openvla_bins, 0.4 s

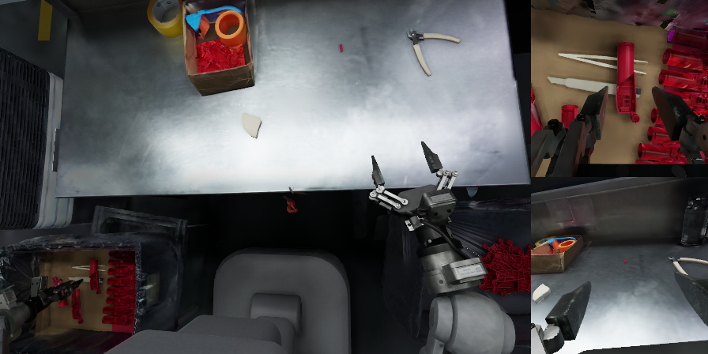R 243 -48 580, -19 -90 40, 95 -27 -14, 88. L -684 376 1134, 23 -17 96, 95 -18 -26, 47. Camera 781, -20 -11 -97

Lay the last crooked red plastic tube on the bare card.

128 128 128 128 128 128 255 131 127 139 126 127 128 138
